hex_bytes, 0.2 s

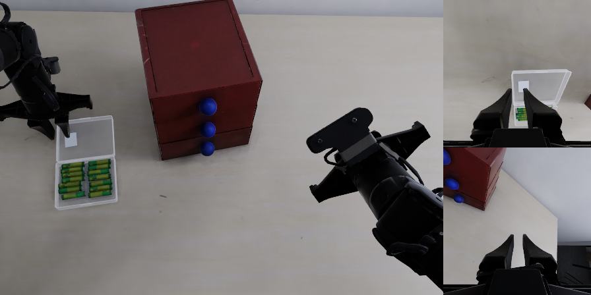R 222 507 272, 7 66 75, 78 -50 37, 16. L -285 688 382, 6 99 -15, 98 -3 17, 22. Camera 722, 5 89 46, 100 -5 0

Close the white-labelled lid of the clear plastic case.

800800800800800800D7A80A7FB85F8028077F9C46
